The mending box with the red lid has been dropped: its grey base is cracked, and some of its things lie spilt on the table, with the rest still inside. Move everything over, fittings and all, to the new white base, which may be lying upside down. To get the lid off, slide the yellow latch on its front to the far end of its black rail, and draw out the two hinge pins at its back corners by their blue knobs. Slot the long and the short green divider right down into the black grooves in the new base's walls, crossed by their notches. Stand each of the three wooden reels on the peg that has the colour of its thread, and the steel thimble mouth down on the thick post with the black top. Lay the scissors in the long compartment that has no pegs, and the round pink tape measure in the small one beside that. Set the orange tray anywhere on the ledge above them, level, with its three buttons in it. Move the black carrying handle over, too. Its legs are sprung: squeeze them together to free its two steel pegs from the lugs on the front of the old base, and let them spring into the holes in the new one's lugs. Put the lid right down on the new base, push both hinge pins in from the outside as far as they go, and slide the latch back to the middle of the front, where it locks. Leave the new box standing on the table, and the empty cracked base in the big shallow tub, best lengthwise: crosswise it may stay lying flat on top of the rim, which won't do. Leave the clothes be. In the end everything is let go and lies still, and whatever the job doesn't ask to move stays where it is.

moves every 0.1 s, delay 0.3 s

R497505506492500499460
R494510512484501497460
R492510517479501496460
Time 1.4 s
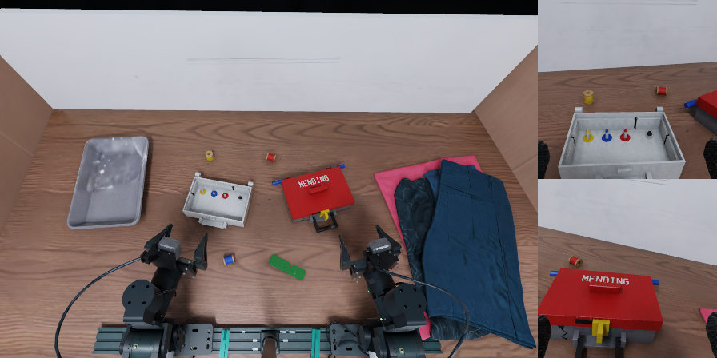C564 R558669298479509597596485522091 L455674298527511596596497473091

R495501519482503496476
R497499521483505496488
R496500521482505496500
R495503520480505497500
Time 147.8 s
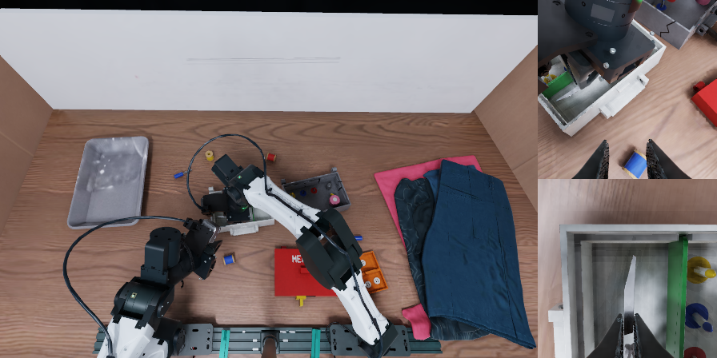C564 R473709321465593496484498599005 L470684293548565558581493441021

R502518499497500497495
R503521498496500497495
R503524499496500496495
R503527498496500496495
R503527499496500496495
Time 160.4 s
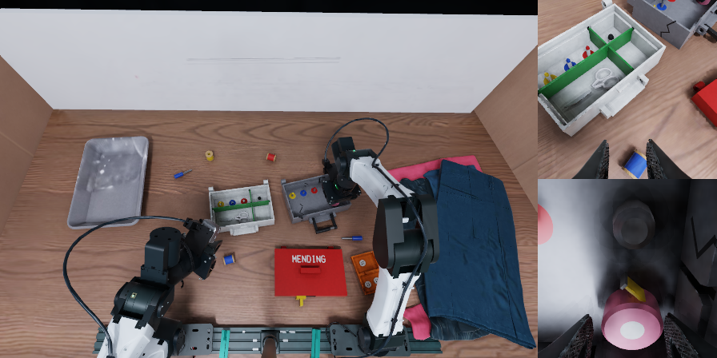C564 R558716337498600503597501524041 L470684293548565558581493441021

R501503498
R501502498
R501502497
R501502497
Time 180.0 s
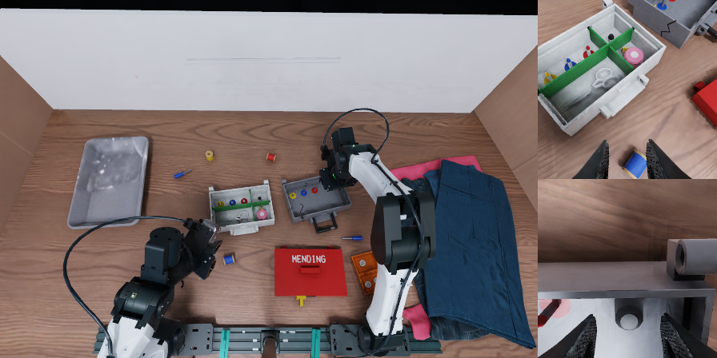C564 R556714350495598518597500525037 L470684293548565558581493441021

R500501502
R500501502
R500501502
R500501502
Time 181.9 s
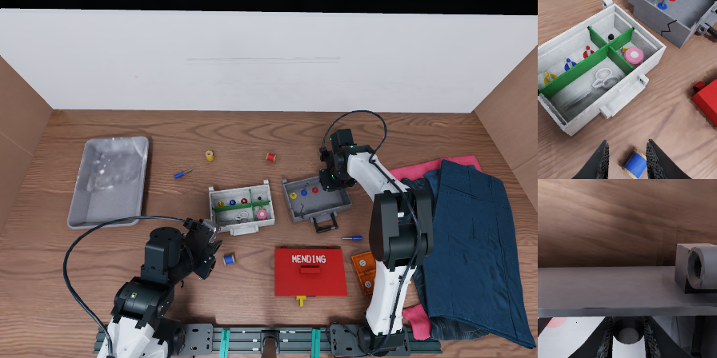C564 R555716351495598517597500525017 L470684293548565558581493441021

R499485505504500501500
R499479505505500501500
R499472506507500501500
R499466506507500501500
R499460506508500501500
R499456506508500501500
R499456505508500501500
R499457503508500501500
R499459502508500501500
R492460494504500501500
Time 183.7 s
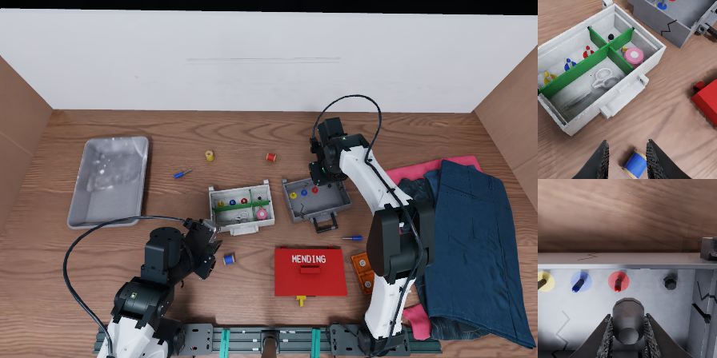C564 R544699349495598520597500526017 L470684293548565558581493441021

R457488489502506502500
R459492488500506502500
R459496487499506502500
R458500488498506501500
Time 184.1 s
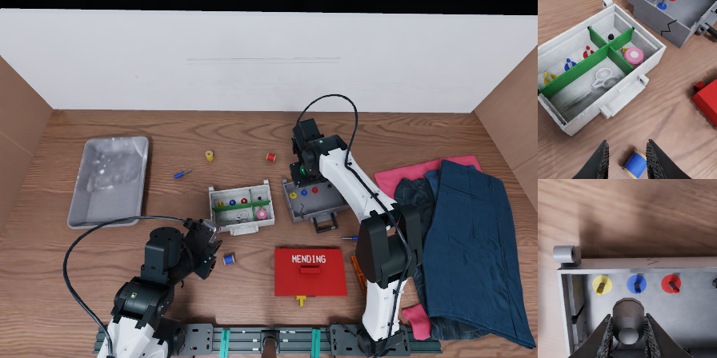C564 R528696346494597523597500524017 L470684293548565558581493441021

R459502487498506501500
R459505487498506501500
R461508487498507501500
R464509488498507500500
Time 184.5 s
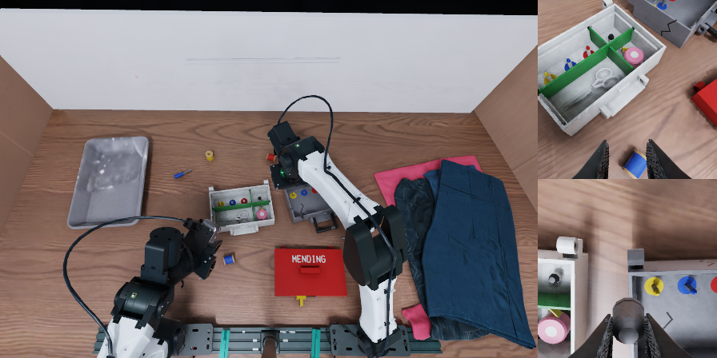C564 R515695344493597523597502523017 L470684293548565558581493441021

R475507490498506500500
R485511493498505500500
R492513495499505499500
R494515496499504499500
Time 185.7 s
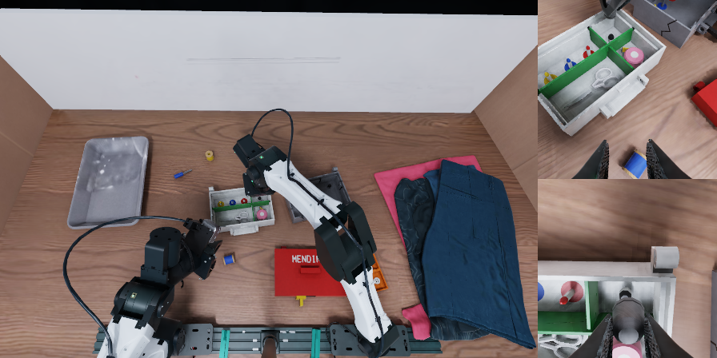C564 R498704342493597522599503516017 L470684293548565558581493441021

R499510491497501498500
R499508491498501498500
R499507491
R499506491
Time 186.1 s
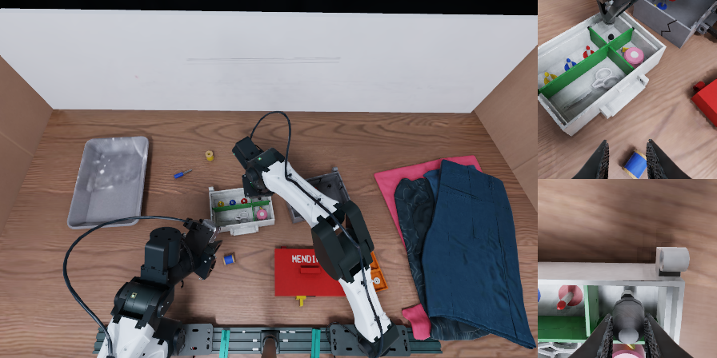C564 R497706342494597522599503516017 L470684293548565558581493441021

R500505493
R501502496
hold
hold
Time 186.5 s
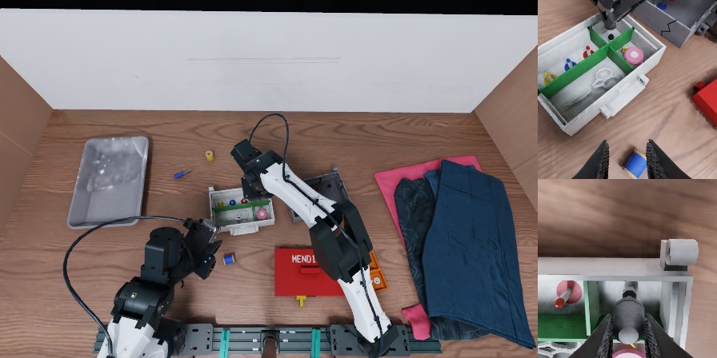C564 R497708340495598520599502516017 L470684293548565558581493441021

hold
R500498500
R500498501
R499497501
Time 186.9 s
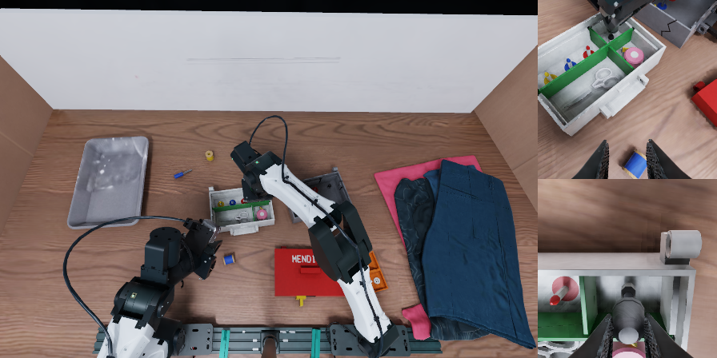C564 R498708339496598519599501515017 L470684293548565558581493441021

R499497501
R499497501
R499497501
R499497501
R501503501499500500500
R502508501499500499500
R502509501
R502509501
R503509500
R503512499498501498500
R504515499497500498500
R504518499497500498500
R503518499497500498500
R503517499497500498500
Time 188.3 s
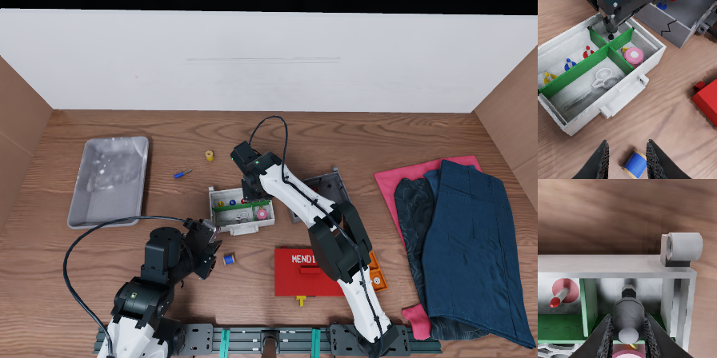C564 R497709339496598520599501515017 L470684293548565558581493441021

R503518498497500498500
R503514499497501498500
R503511499
R503509499
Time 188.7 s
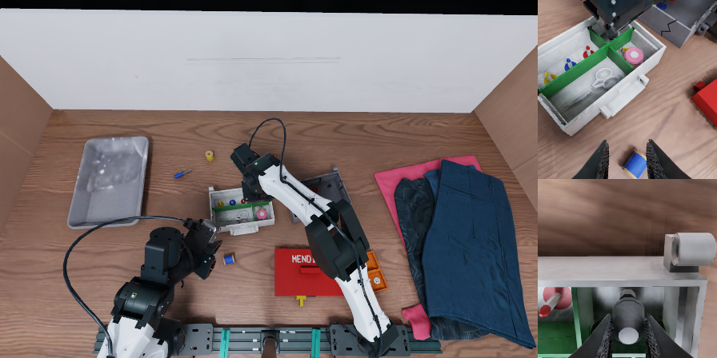C564 R497712339497598518599500515017 L470684293548565558581493441021

R502506500
R502506500
R502505500
R502504500
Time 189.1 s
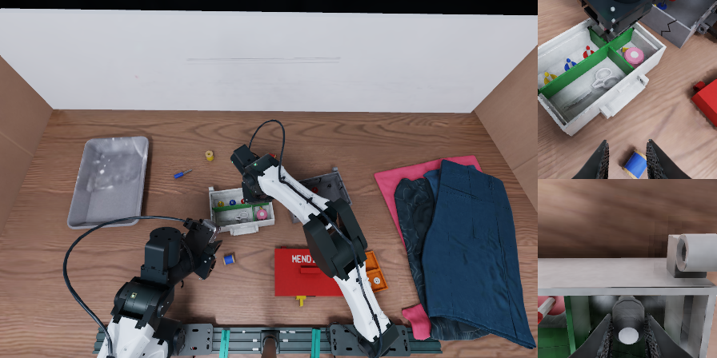C564 R498714339498598517599500515017 L470684293548565558581493441021

R501502500
hold
hold
R500500500500500500514
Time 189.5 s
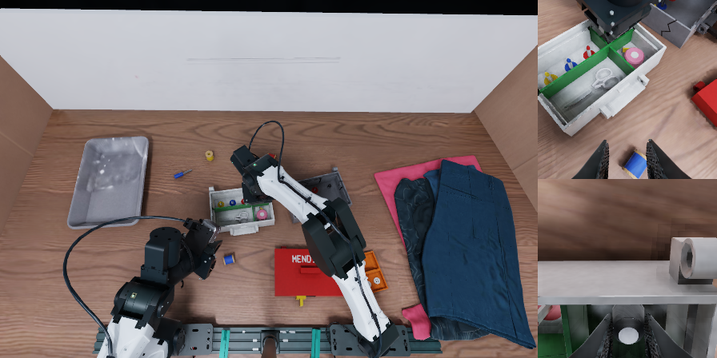C564 R498715339498599517599499515017 L470684293548565558581493441021

R500500500500499500505
hold
hold
hold
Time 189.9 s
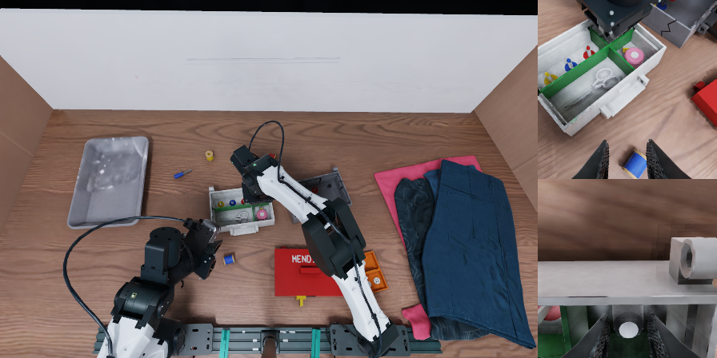C564 R498715339498599517599499515024 L470684293548565558581493441021

hold
hold
R499492500502500502500 L497508496505507499529
R498484501503500503500 L494516493509514498529
R498476500503500503500 L494526487510521498513
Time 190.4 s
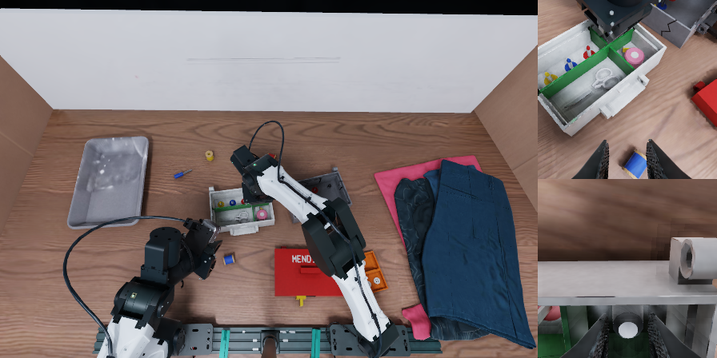C564 R498715339498599517599499515022 L470684293548565558581493441021

R498469500504500504500 L499525483512527498500
R498461501506500505500 L504521483515531497500
R497454502507500506500 L506519483516532496500
R503450497506501505500 L507517483517533496500
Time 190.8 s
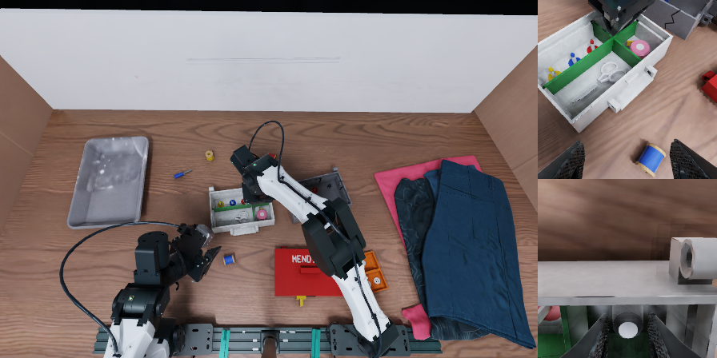C564 R498715339498599517599499515022 L465690293553561559576496436050

R509449493505502505500 L508513484519532495500
R519452489506503506500 L507510486521531495500
R527456485506504507500 L506507488522528495500
R525465489506504506500 L504499496523522497500
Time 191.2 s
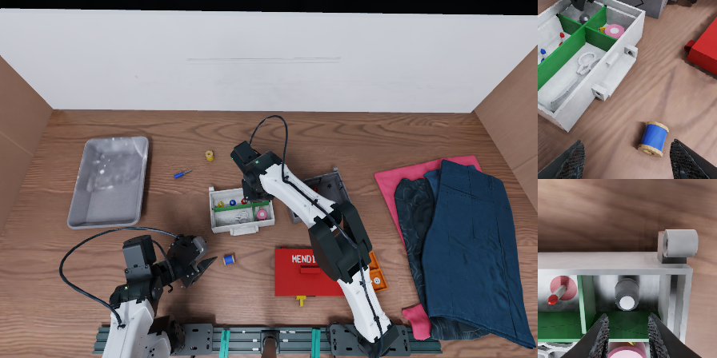C564 R498707339496598519599501515022 L463698290568555548558500419050

R528472490506504506500 L505500504521517497500
R531478486506504506500 L508509505514512496500
R538479482505504506500 L510517503507510494500
R539476483506504507500 L509510500504507494500
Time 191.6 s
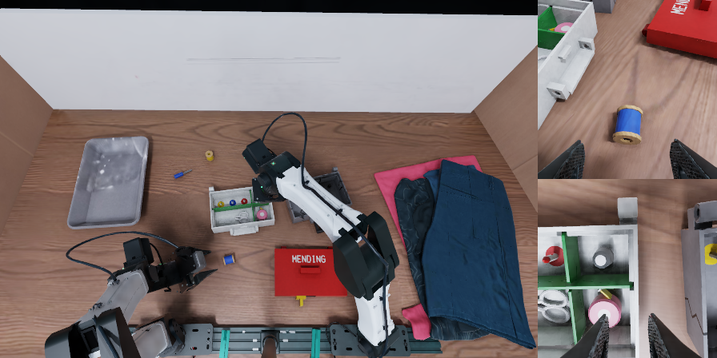C564 R506697334494597523599504512022 L464705285581547534536505407050

R538477483507503507500 L507501499503504495500
R538480482507502507500 L504494502505502496500
R537482481506501506500 L503494502503501496500
R538483481506501506500 L503495501502501497500
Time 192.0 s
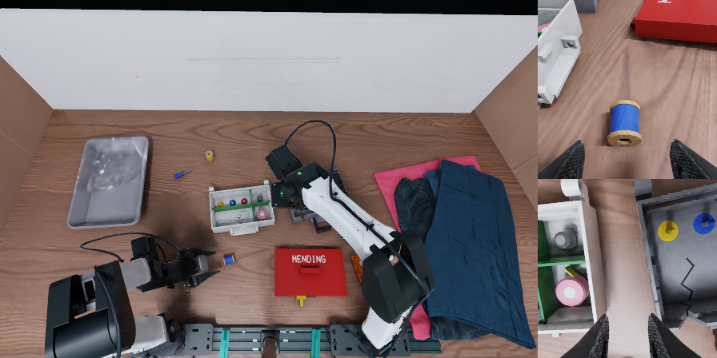C564 R518693329491596527600507506022 L466711286585544529528508404050

R536484481506501506500 L503495501502501497500
R536484481506501506500 L503496501502501497500
R535485481506500506500 L502497501
R535486481506500506500
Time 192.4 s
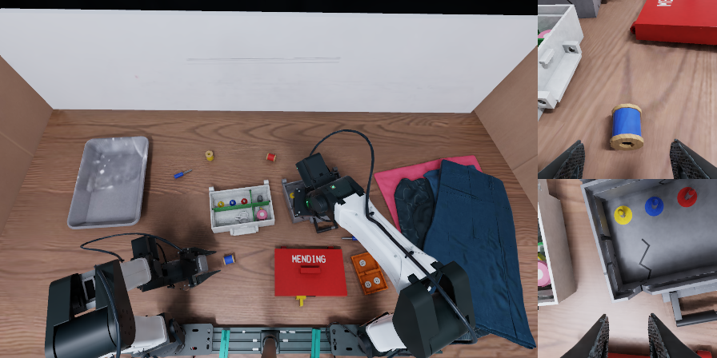C564 R532689323488594532599512501022 L466710286586542529528510404050

R535487481507500506500
R534487480507499506500
R534488480506499506500
R533489479506498505500
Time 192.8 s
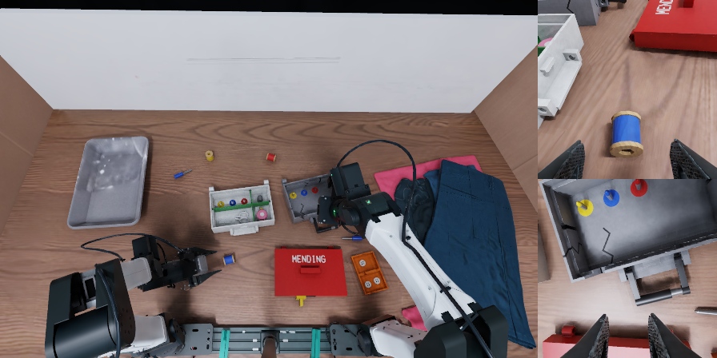C564 R547685316486592537598517496022 L467709286587539529527511404050

R532491478505498505500
R528492479505497505500
R517494484505496504500
R512495486504495504500
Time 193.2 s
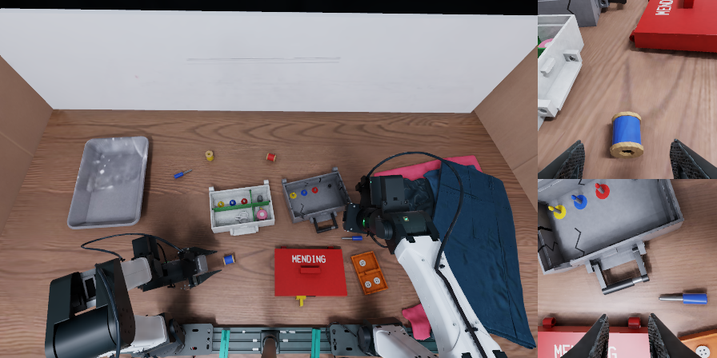C564 R561681311484589543597522491022 L467709286587539529527511404050

R511496486504496504500
R512496488504497503500
R508495489504496503500
R505496490504496502500
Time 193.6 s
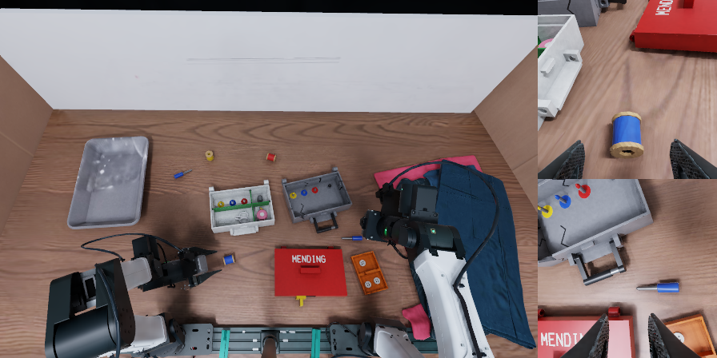C564 R568680307482588545597525491022 L467709286587539529527511404050

R503496492504496502500
R503496493504497502500
R503497493503498502500
R503497493504498502500
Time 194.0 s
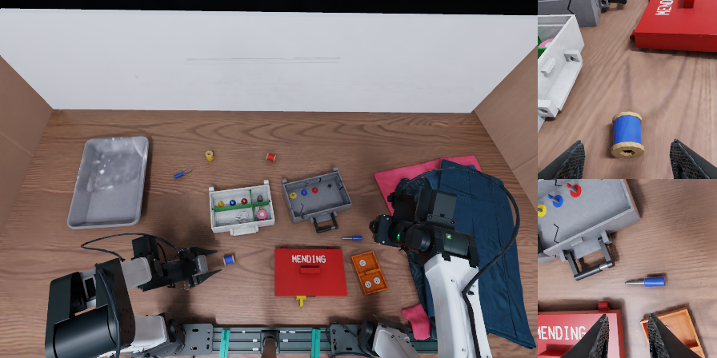C564 R573679305481587546596526491022 L467709287587539529527511404050

R502496493504498502500
R499496494503497502500
R496498495503497502500
R496498497503497501500
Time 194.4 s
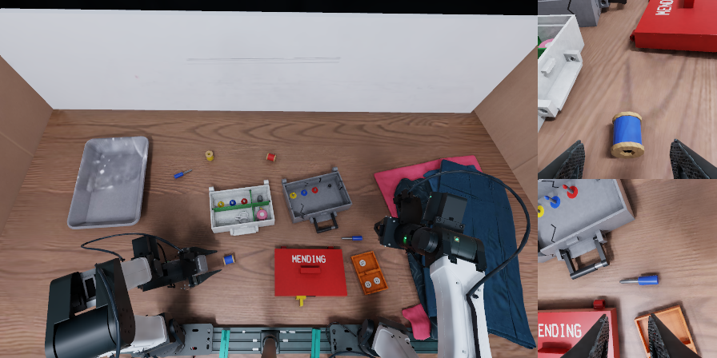C564 R576678303480586547596527491022 L467709287587539529527511404050

R496498498503498501500
R496498498503498501500
R497498498503499501500
R497499498
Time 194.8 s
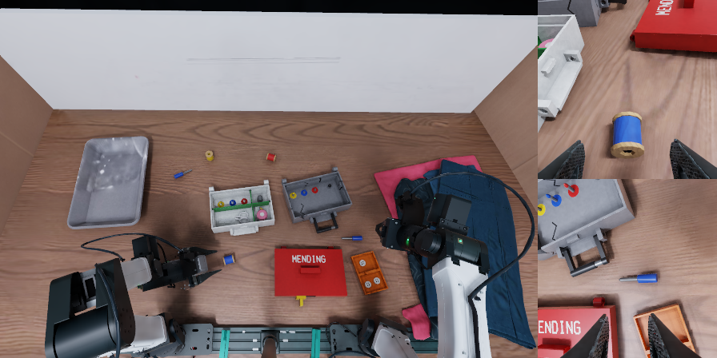C564 R576678303479586547596528492022 L467709287587539529527511404050

R498500499
hold
hold
hold
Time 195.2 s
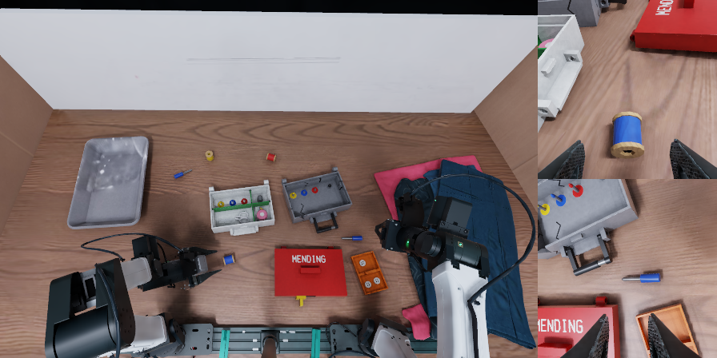C564 R575677302478585548595529493022 L467709287587539529527511404050

hold
hold
L501507502498501500500
L502512503496501499500
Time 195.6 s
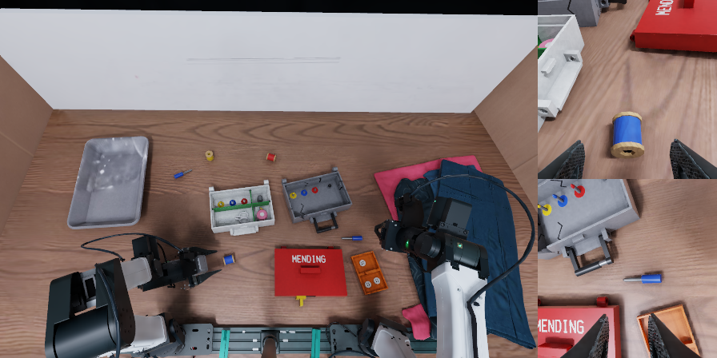C564 R575677302478584549595529493022 L467709287587539529527511404050

L505515503493501498500
L507514502491500497500
L507511501490499497500
L506508500490498497500
L506507499490498497500
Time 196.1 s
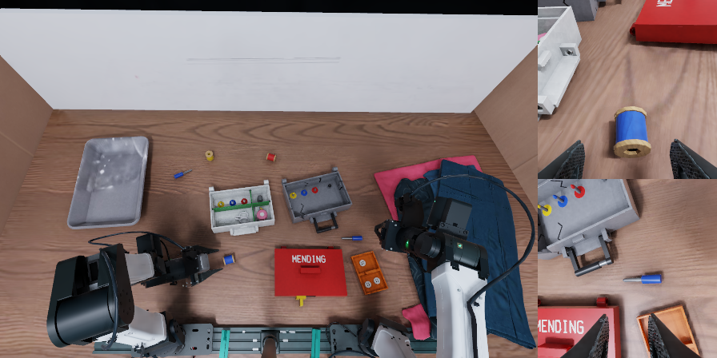C564 R575677302478584549595529494022 L468713288588539527525510404050

L506507498490498497500
L506508497490498497500
L506508497490498497500
L505506496491498497500
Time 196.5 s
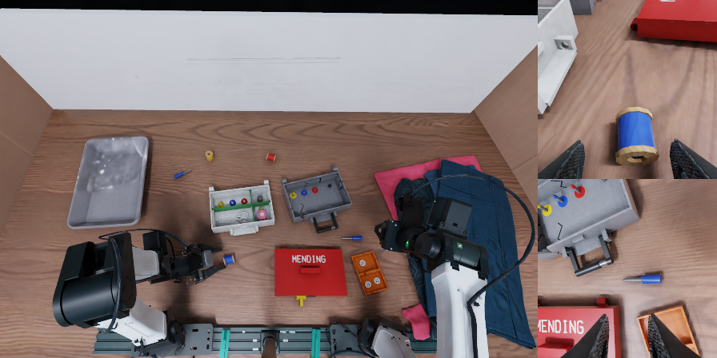C564 R575677302478584549595529494022 L470716289589539524525504403050

L503503495493498498500
L502501495494499499500
L502501494495499499500
L501501495496499499500
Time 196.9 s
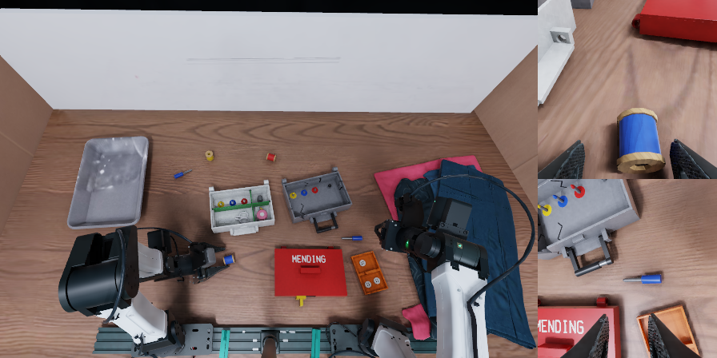C564 R575677302478584549595529494022 L471718290589539523525500403050

L501501495496499499500
L501501495497499499500
L501501495
L501501495
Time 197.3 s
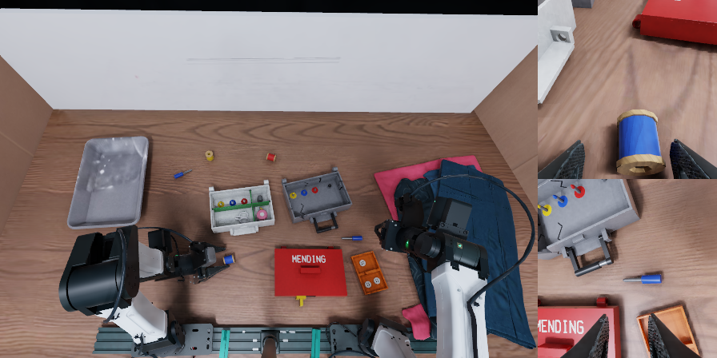C564 R575677302478584549595529494022 L471718290589539523526498403050

L500500497
hold
hold
hold
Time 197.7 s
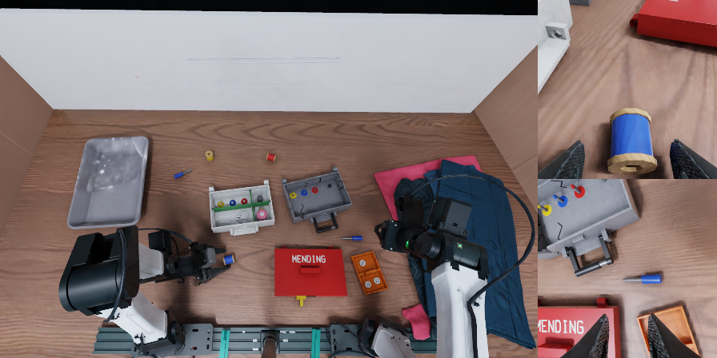C564 R575677302478584549595529494022 L472718289589539523526495404050

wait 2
L500500500501500500469
L500500500501500500469
L500500500500500500486
L500499501501501500494
L500499501501500500494
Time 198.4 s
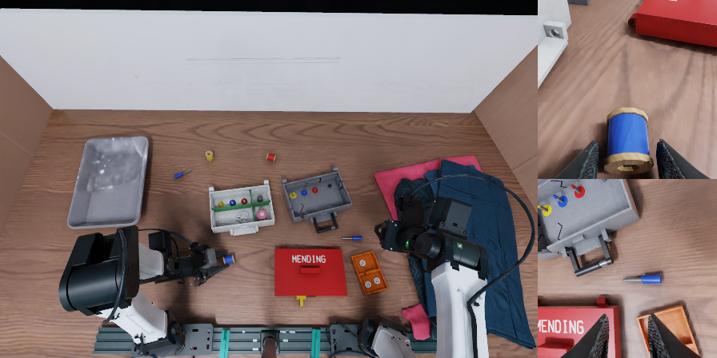C564 R575677302478584549595529494022 L472718288589539522526495404025

L500499502501500500494
L500492501501500500504
L500484501
L499463503499502507500
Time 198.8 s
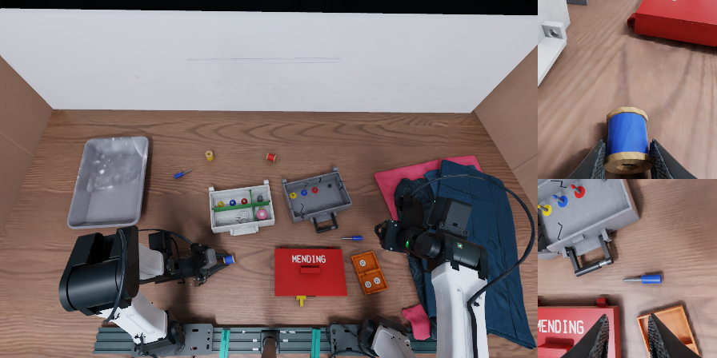C564 R575677302478584549595529494022 L472718288589539522526495404025

L498446505497504514500
L495441519501506521500
L493447528502507525500
L491468536498505523500
